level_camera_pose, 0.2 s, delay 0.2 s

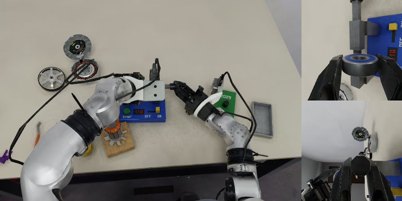R 74 582 383, -68 1 73, 1 100 0, 19. L -24 549 356, 34 78 53, -1 57 -82, 42. Camera 687, 0 87 50, 100 0 0
R519646346432501573501600500019 L494637339534578553499557418042

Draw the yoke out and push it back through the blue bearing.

R527646346432500573500600500015 L494637339534578553499557418000
